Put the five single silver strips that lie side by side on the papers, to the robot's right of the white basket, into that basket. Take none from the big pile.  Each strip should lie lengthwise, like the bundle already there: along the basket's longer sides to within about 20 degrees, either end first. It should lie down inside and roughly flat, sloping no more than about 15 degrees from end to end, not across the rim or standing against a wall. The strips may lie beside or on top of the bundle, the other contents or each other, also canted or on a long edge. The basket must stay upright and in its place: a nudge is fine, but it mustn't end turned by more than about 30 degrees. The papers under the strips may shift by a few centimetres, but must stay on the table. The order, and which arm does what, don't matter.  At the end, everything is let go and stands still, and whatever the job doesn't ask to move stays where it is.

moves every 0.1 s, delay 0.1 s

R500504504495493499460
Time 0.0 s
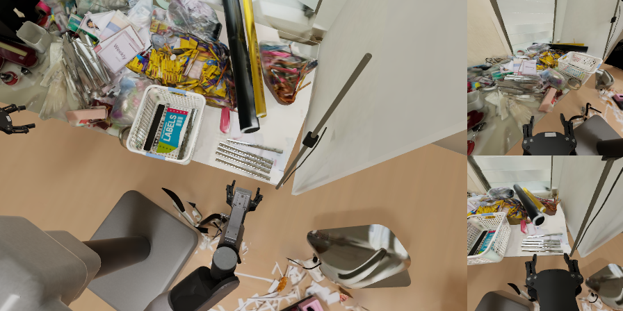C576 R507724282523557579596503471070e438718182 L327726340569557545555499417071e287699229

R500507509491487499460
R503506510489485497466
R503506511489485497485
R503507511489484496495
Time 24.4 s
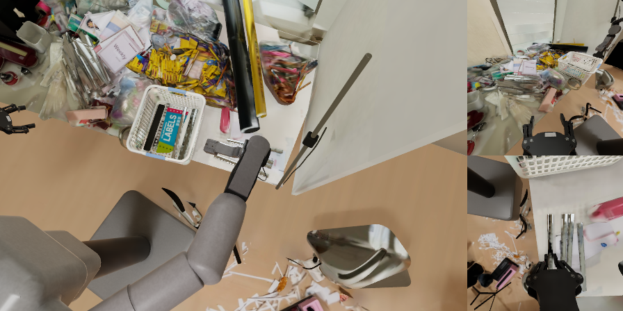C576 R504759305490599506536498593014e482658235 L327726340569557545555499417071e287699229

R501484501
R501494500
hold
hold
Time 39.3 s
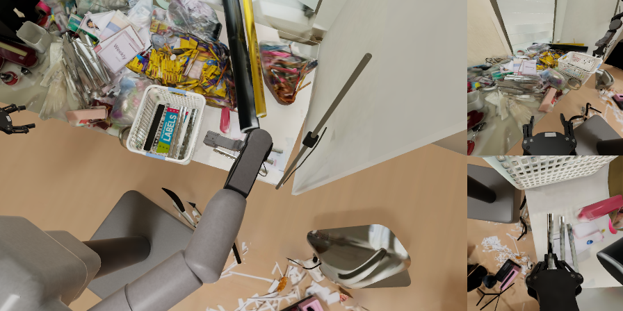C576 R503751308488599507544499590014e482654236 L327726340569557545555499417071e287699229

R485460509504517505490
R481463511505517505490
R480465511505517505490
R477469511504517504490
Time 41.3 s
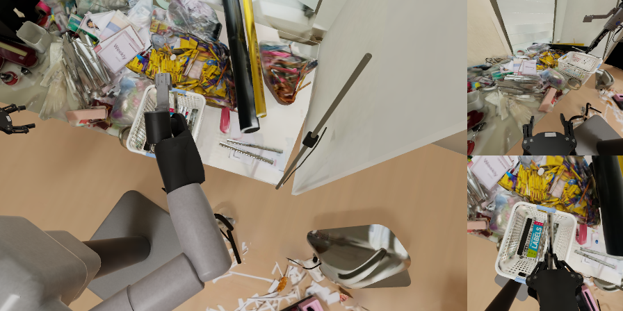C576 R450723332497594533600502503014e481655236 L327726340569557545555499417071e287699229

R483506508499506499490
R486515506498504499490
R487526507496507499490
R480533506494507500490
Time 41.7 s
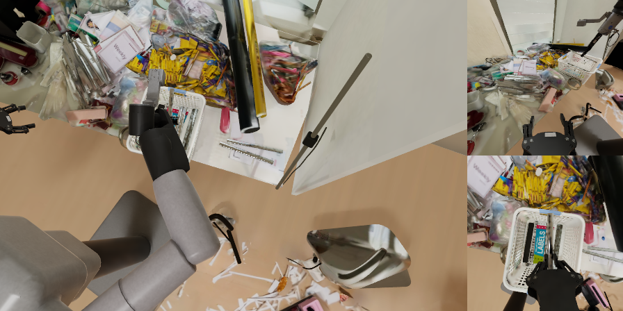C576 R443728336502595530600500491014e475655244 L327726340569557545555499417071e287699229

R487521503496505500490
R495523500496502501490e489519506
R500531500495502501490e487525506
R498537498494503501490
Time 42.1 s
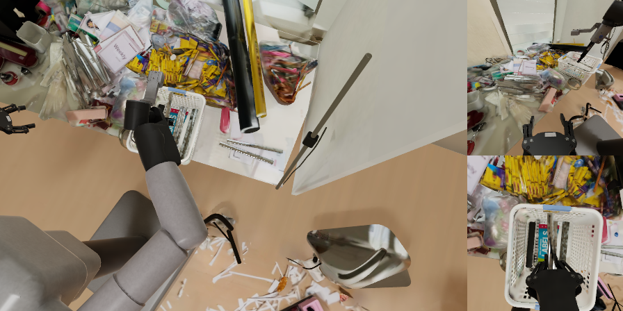C576 R439739338504597524599500485014e468661250 L327726340569557545555499417071e287699229

R496525499496501501490
R498520499497501501490
R500519499497501500490
R500519498496500500490
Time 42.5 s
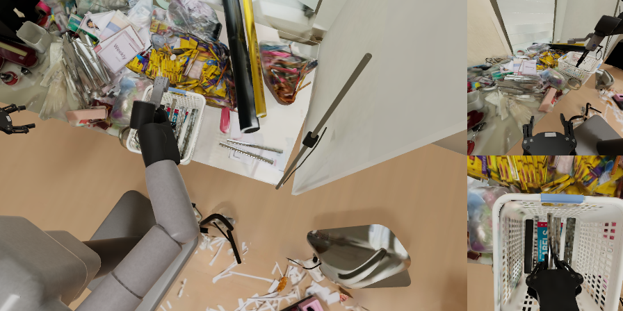C576 R438749338503598519598500483014e463667252 L327726340569557545555499417071e287699229

R499515499
R500512500498501500490e492509502
R500507499e495507501
R498506499
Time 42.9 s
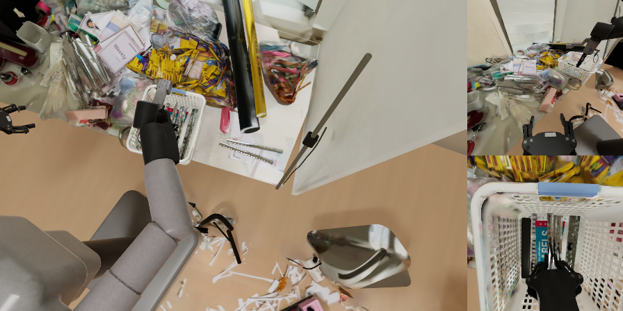C576 R438755337503599515598500482014e460669253 L327726340569557545555499417071e287699229

R500506500
R499507500499500500490
R500507500
R500507500498500500490
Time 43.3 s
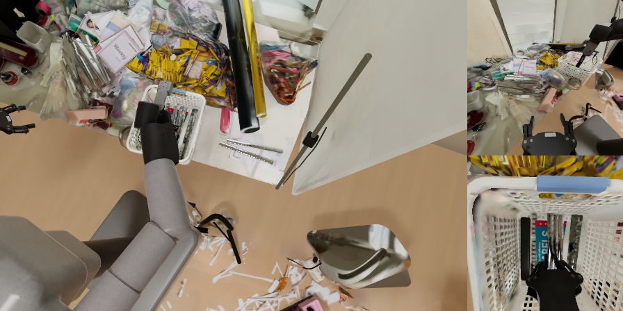C576 R438757337502599514598500482014e458671254 L327726340569557545555499417071e287699229

R500506499
R500503500500500500514
R500501499500500500510
R500500499500500500508
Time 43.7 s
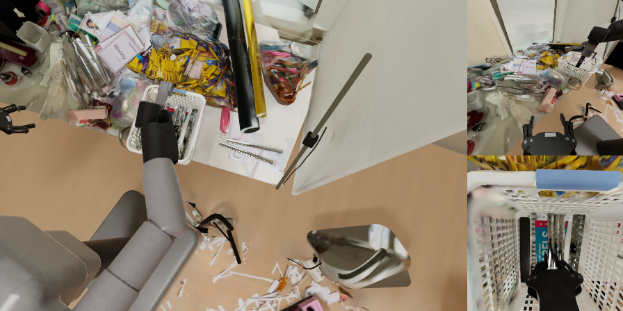C576 R438759337502599513598500481019e457671255 L327726340569557545555499417071e287699229

hold
hold
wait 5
R500479500504499499500
R500458501508497498500
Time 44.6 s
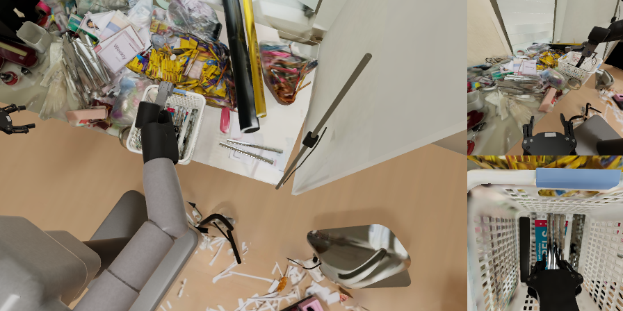C576 R438757337502599514598500482023e459670254 L327726340569557545555499417071e287699229

R504444503511495498500
R507442501512494498500
R521452496510489499500e534485473
R533463493508484499500e533485470
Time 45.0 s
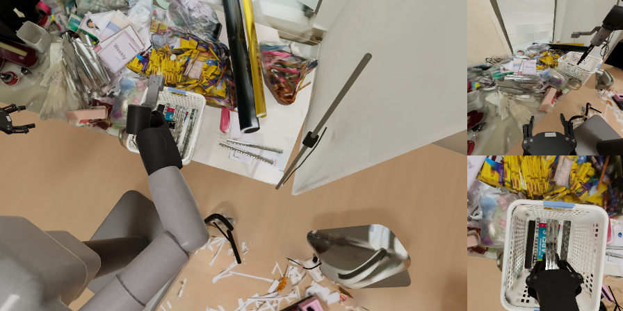C576 R439740337503596526599500487023e469665248 L327726340569557545555499417071e287699229

R539478490504485499500
R537487490502486499500
R528493492501489499500
R529496491501489499500e513476486
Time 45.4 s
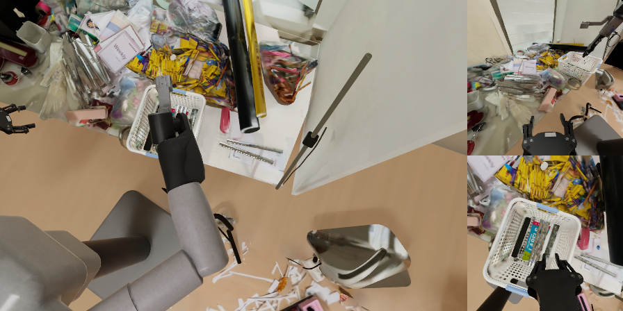C576 R453729333497594534599499513023e481659236 L327726340569557545555499417071e287699229

R531497490500487499500e512467486
R536496491500490497500
R534498492500490498500
R535502490499486498500
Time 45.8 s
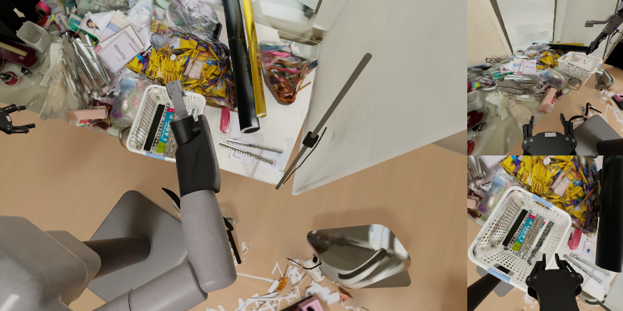C576 R464729330491594533595498531023e485651231 L327726340569557545555499417071e287699229

R532502492499490498500
R532504492498490497500
R533507491497486496500e497488505
R527506494498491497500
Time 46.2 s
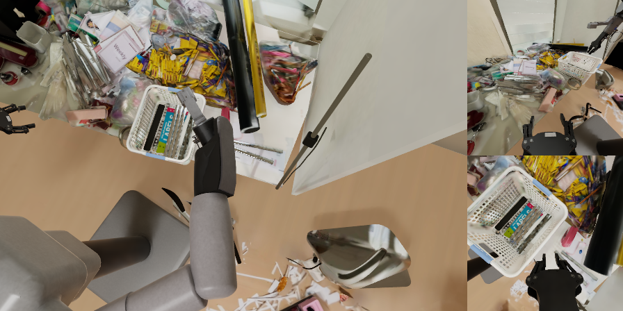C576 R476731326487595529587497549023e486645230 L327726340569557545555499417071e287699229

R526508494498491496500
R529513492496486495500
R524510494497490496500
R523512494497491496500
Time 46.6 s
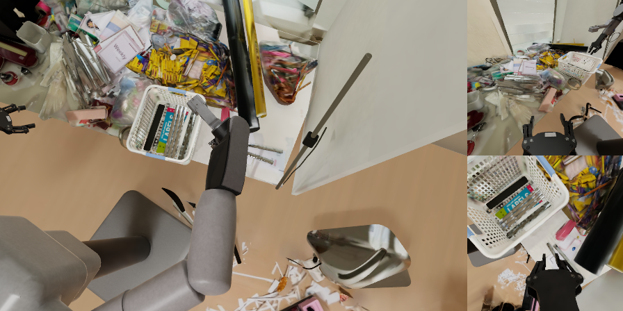C576 R486735323487596524577495563023e484644233 L327726340569557545555499417071e287699229

R526518491496487495500
R521515493497491496500
R519516494497491495500
R524520493496487493500
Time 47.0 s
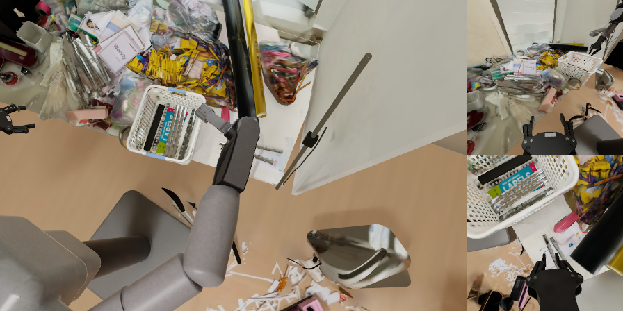C576 R495740321490598518566493575023e482647236 L327726340569557545555499417071e287699229

R518517494496491495500
R515517495497492495500
R517518495498490494500
R516518493497492494500
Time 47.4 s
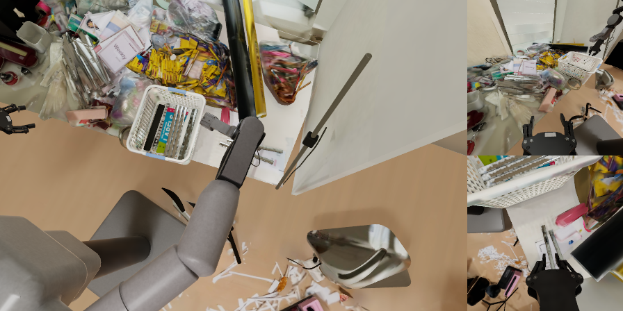C576 R502746319494599514554491584023e479651240 L327726340569557545555499417071e287699229

R510512496498495496500
R508509498498496497500
R509509497499496497500
R508509497499496497500
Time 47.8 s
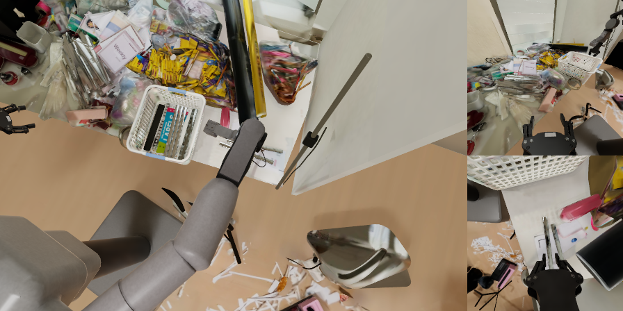C576 R507752317500599511545490589023e476655243 L327726340569557545555499417071e287699229

R507507498499496497500
R505505499499497497500
R504505499499498498500
R505505499499498498500
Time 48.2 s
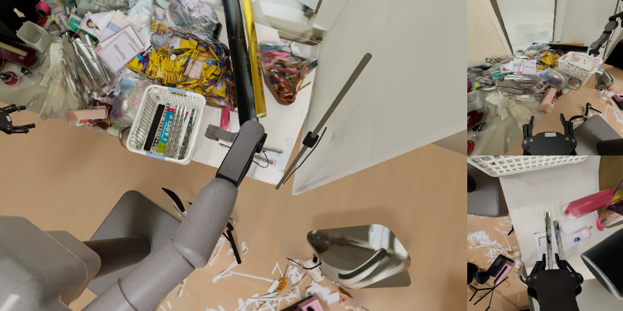C576 R510755316503599510540490591023e475657244 L327726340569557545555499417071e287699229

R505505498499498498500
R504504498500498498500e500506498
R503502499
hold
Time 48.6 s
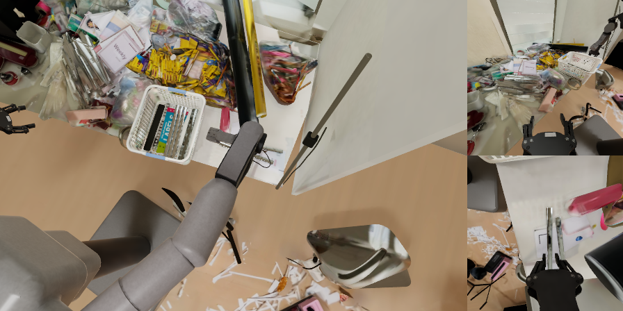C576 R511757316505599509537489592023e475659244 L327726340569557545555499417071e287699229

hold
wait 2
R499505502
R498510503500499500500
R497511502
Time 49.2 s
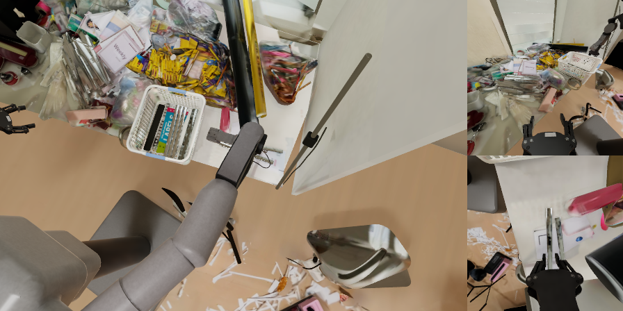C576 R511758316505599510537489592023e475660244 L327726340569557545555499417071e287699229

R498509500
R499506499
R498505499
R498504499499500500477
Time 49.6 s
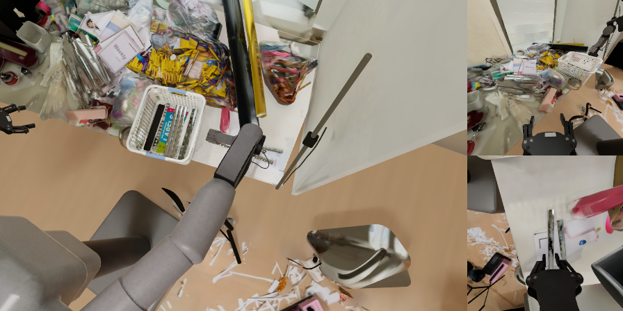C576 R511761316505599510536489593023e473663245 L327726340569557545555499417071e287699229

R498503499499500500477
R498502499500499500487
R498502499500499501487
R498502498499500501487
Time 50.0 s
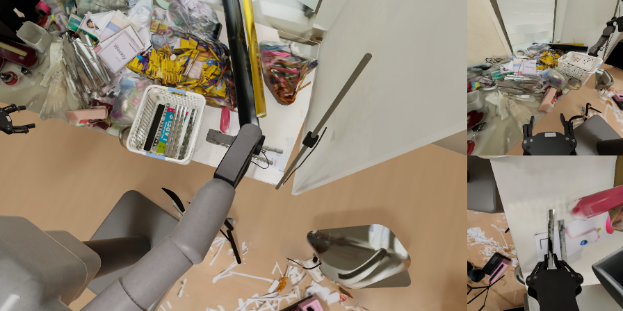C576 R511761316505599510536489593014e473663245 L327726340569557545555499417071e287699229

R499496500
R500490501
R501481502
R501475502
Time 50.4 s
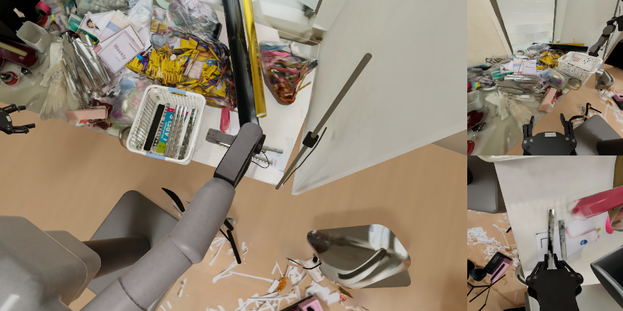C576 R510759316504600509536490593014e473662245 L327726340569557545555499417071e287699229

R502483501
R501493501
hold
hold
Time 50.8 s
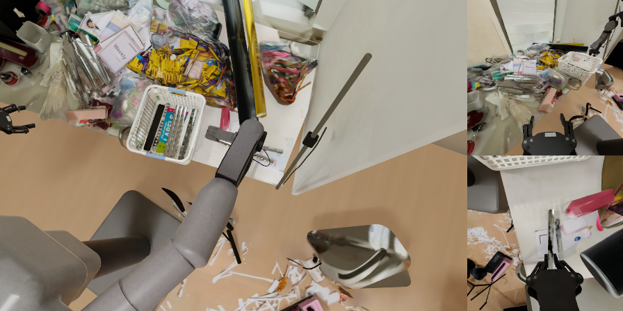C576 R511754316504599509536490593014e475658244 L327726340569557545555499417071e287699229

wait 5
R489487503501506504490
R479473506502512508490
R474464510504514509490
R474464510505514509490
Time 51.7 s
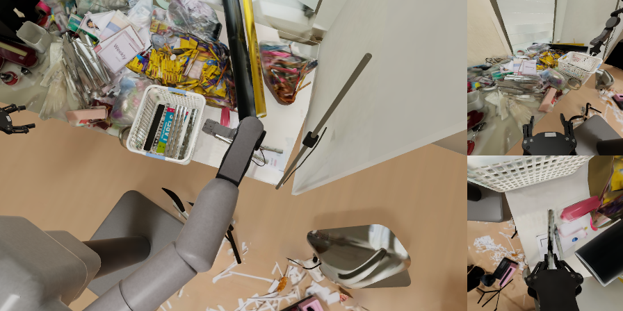C576 R505748317498599510548492587014e478653241 L327726340569557545555499417071e287699229

R472467510505514508490
R472468510505515507490
R469470510505515507490
R469472510505515507490
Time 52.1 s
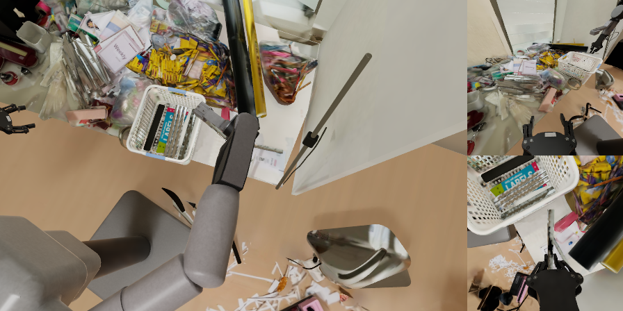C576 R493735321490598518568494573014e483645235 L327726340569557545555499417071e287699229

R468476510505514506490
R468479510504514504490
R477486507503509503490
R476488507503509503490e504509494
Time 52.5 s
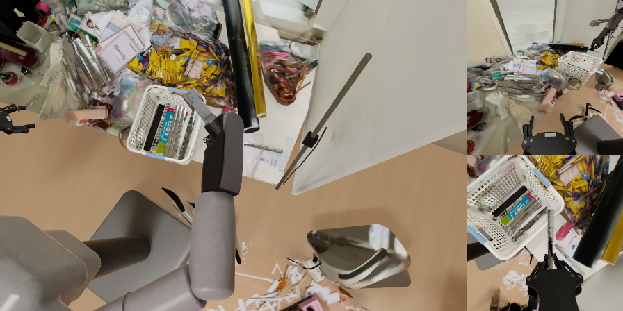C576 R482727324488596525582496557014e485642230 L327726340569557545555499417071e287699229

R472489508503514503495e504514495
R472492507502509503500
R473495506501509502500
R500500500500500500500
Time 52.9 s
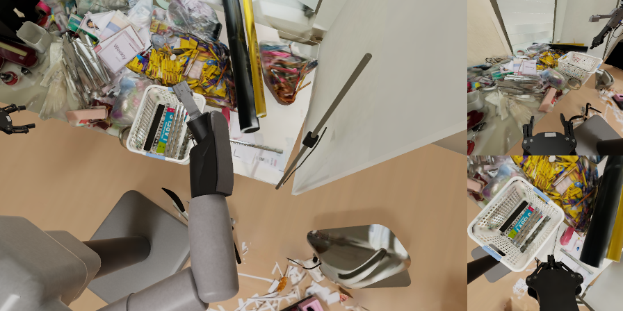C576 R473722327489595530590497544000e487645228 L327726340569557545555499417071e287699229

R500500500500500500500
R509498501500507498500
R495498502
hold
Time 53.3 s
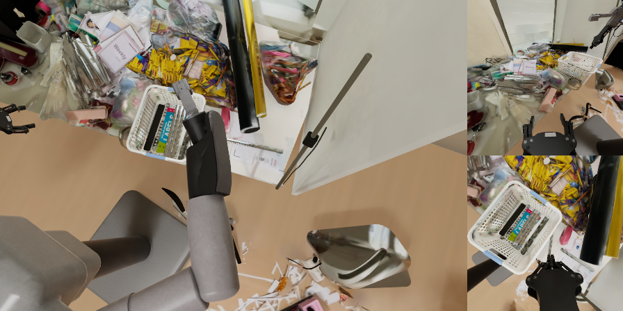C576 R472721327491595531592496538000e487647228 L327726340569557545555499417071e287699229

hold
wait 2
R503515498498503501524
R507529496496506502524
R507531495496506502518
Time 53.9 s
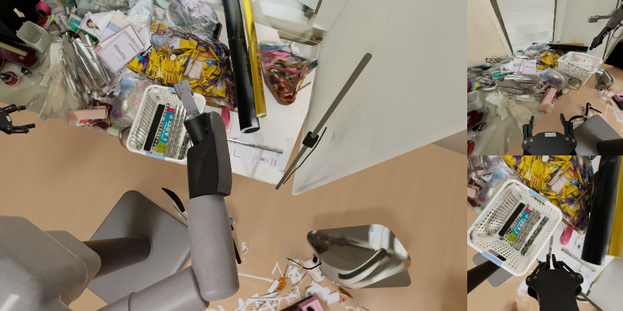C576 R472723327491595531593497537006e487648229 L327726340569557545555499417071e287699229

R505531496497506502500
R505534496497506502500
R504532495497505502500e496508506
R503529496497504502500e496505507
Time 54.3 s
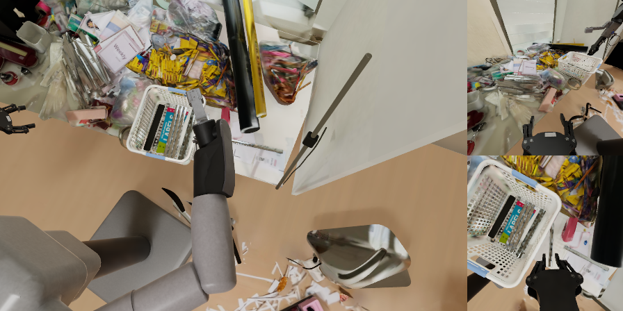C576 R475738325490596526596502527023e485655230 L327726340569557545555499417071e287699229

R506525498498503500500
R504524498498503501500
R502521497498502501500
R501512499
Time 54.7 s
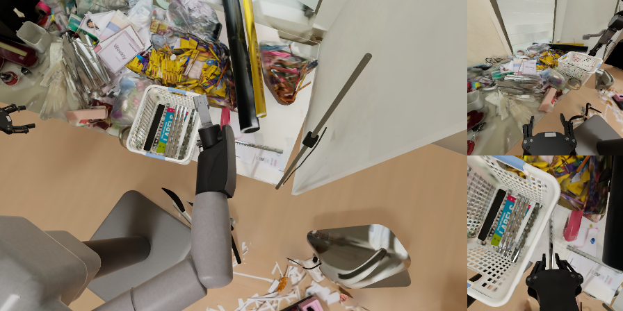C576 R477748324490597524597504523023e484658232 L327726340569557545555499417071e287699229

R500510499
R501510500500501500500
R501511499e497498505
R500508500e497496505
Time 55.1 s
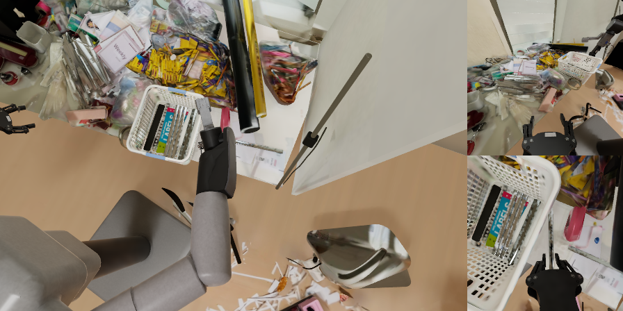C576 R477752323490597523597505522023e483660233 L327726340569557545555499417071e287699229

R504506500499500499500
R503505501
R501506500
R500507499500501500500
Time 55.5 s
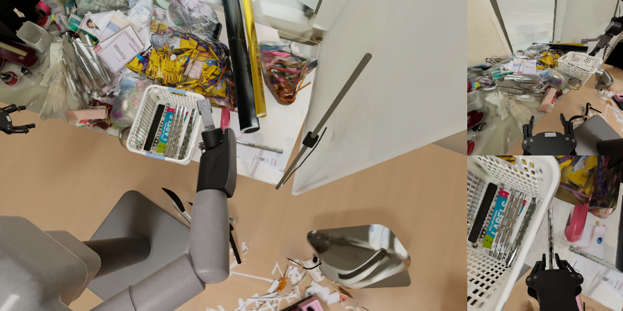C576 R477754323490597523598505521023e482660234 L327726340569557545555499417071e287699229

R500505500
hold
hold
hold
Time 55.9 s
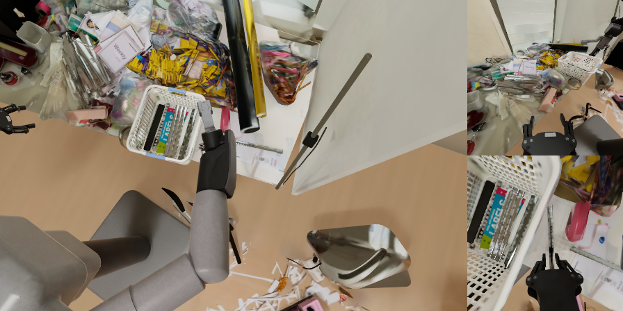C576 R477756323490597523598505520023e482661234 L327726340569557545555499417071e287699229

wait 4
R502505501500499498500
R503509501500499497500
R502510500500499497500
R502508500
R501507499
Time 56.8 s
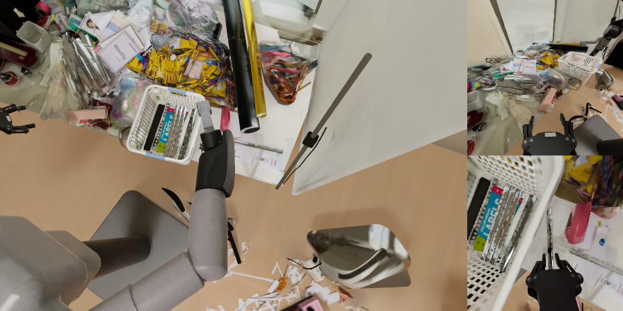C576 R478758324493597524598502521023e481662235 L327726340569557545555499417071e287699229

R501507499
R500506499
R499505498
R498506496
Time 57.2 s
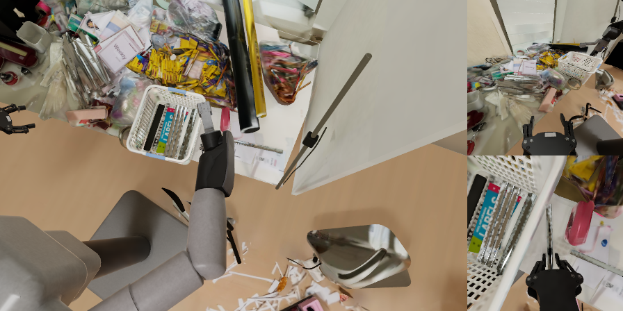C576 R478761324493597524598502521023e481663236 L327726340569557545555499417071e287699229

R499504497
R499503497
R499503497
R499503497
R499503497
R499503497
R499503497
R499503497
R499503497
R499503497
R499503497
R499503497
R499503497
R499503497
R499503497499500499477
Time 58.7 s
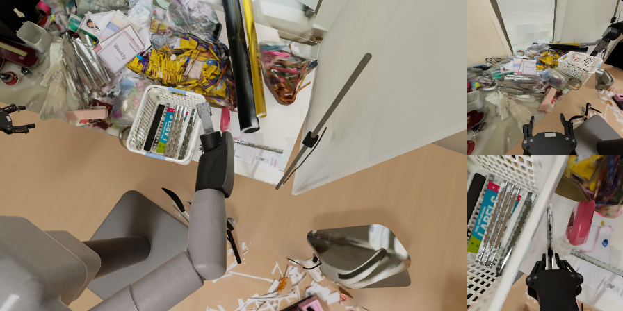C576 R478761324493597524598501521023e481663235 L327726340569557545555499417071e287699229

R499503497499500499477
R498502498500500500487
R498502498500500500487
R498502498499500501487
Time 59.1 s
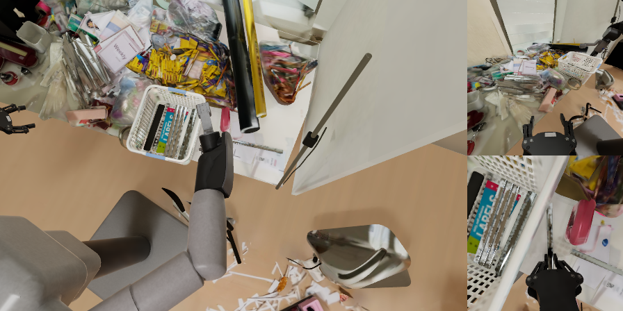C576 R478762324495597524598500521014e481663235 L327726340569557545555499417071e287699229

R500495498
R503489498
R505479498
R506473496
